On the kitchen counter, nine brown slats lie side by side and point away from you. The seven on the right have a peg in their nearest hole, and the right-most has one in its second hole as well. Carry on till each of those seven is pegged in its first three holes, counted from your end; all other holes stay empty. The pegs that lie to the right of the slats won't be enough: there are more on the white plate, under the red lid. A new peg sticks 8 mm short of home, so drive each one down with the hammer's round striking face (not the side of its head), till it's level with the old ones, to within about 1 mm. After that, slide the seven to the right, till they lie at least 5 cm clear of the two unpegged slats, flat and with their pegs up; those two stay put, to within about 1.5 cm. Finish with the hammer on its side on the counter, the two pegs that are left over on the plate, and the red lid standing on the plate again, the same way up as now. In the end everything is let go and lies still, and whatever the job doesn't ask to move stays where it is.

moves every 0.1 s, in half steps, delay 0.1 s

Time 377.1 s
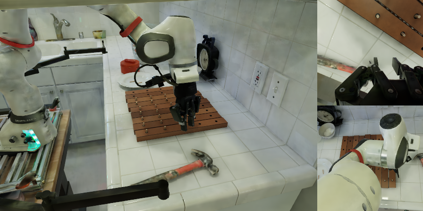C530 R526606395511597480568507573037e413487420

R468500569499474506500
R468500572501474504500
R466500576502472506500
R463500588503468507500
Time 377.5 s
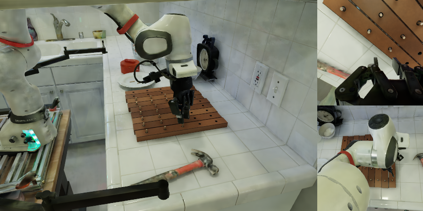C530 R523606407510598483556509582037e411486422

R470500571502476506500
R468500575502476506500
R467500578504474505500
R465502590505468506500
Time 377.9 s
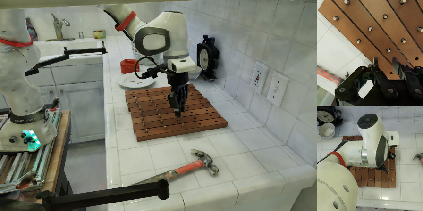C530 R521606417510598485546509588037e409485424

R468502569504476505500
R468500572502476506500
R468500575502474506500
R466500589502468506500
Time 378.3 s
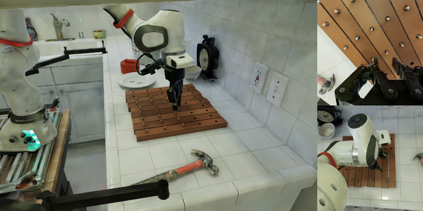C530 R518606429509599489532508594037e408484426

R470500568504476505500
R470502571504476505500
R469502573504474505500
R467502583502470506500
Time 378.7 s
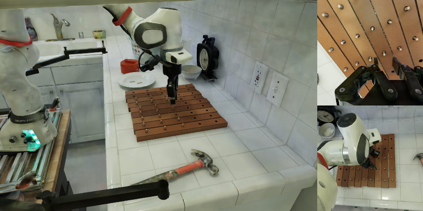C530 R516606441507599492519507598037e407484428

R471502567501476504500
R471500569502476506500
R472500574502474506500
R471498585505470506500
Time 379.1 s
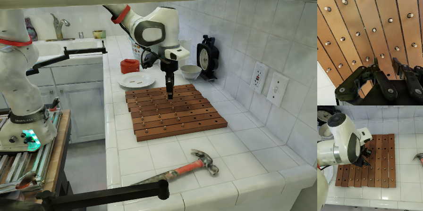C530 R513606452506600494506506600037e407484430

R479498566503478503500
R480498568504472505500
R483500565503466507500
R487500554503470507500
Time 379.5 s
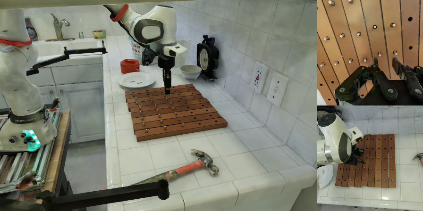C530 R509606463504600497491504600037e407484432

R492514547502474506500
R496530539504478505500
R498536530503482503500
R502542519503488503500
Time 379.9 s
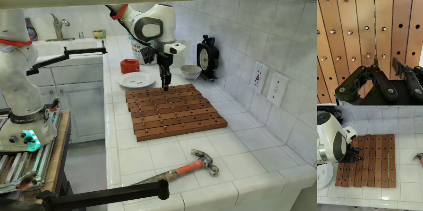C530 R507606469501600498478502598037e407484433

R507540512501494502500
R512538508
R513536507
R516528507
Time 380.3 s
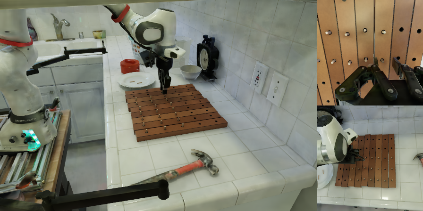C530 R505610470498600498475501597037e409485433

R517528505
R518528503501498494500
R517526502501498494500
R517524502501498494500
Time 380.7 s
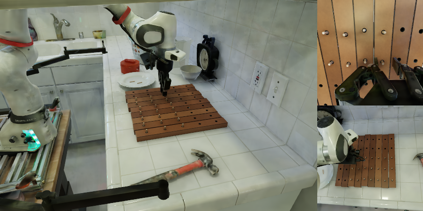C530 R505612470498600499475501597037e411486433

R516522500
R516520500501498494500
R516518500501498494500
R516516500
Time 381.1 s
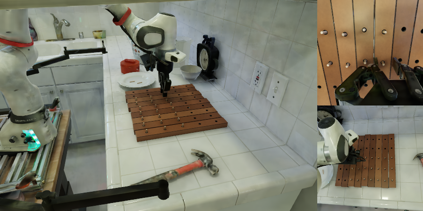C530 R506614470498600499475500597037e412487433

R514514502
R514514502
R514514502
R511514501
R507510499
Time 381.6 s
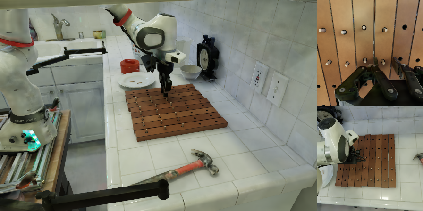C530 R507615471499600500474500597037e412487433

R503506497
hold
hold
hold
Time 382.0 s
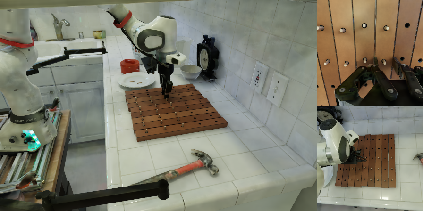C530 R507616471500600500474500596037e413488433

hold
hold
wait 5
R499496498500502500463
R499496498500502500463
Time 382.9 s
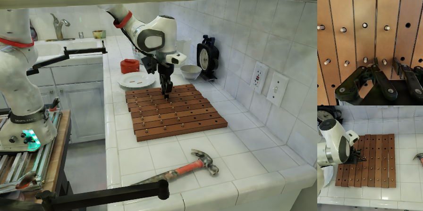C530 R508616471500600499473501596037e413488433

R500496500500502500467
R498498501500502500478
R498498501500500500488
hold
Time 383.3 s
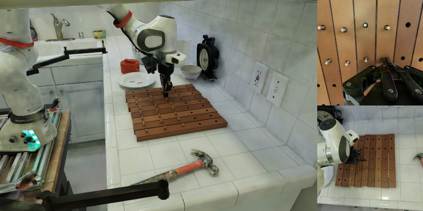C530 R508616470501600499474501597005e413488433

R501504489
R505508478
R506508469
R508508465
R509508460
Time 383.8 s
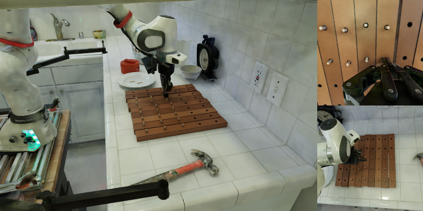C530 R508616469501600499475501597005e413488433

R511508453
R513508446
R512508442
R514508440
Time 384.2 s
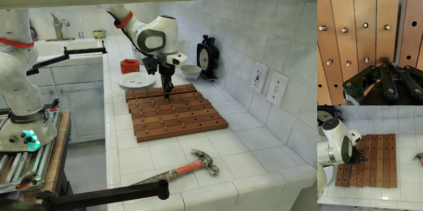C530 R509616467501600499476501597005e413488432

R512508442
R511508443
R511508443
R509508444
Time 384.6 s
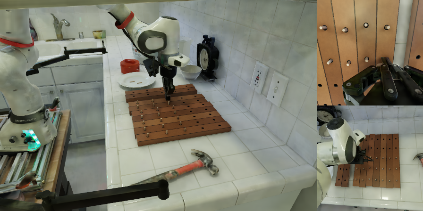C530 R510616463501600499476501597005e413488431

R510508446
R510508446
R511508443
R511508443
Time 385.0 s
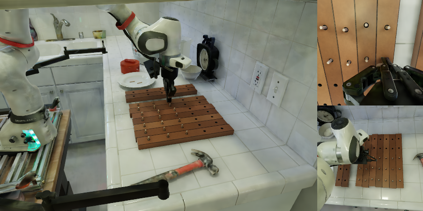C530 R512616458501600499475502597005e414488430

R512508444
R510508446
R511508447
R508508455
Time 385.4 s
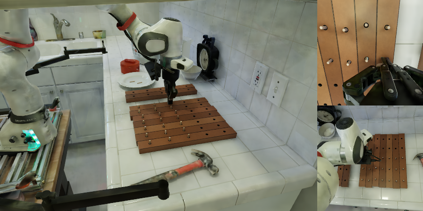C530 R513616453501600498475502597005e414488429

R508508463
R506508469
R504508479
R502508486
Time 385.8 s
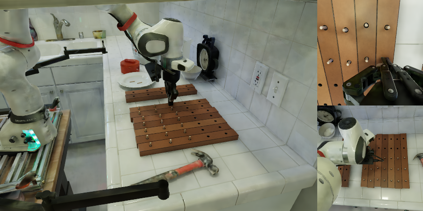C530 R513616450501600498475502597005e414488428

R501508492
R499508498
R498508501
R497508503
R498508504
R498508504
R498508504
R498508504
R498508504
R498508504
R498508504
R498508504
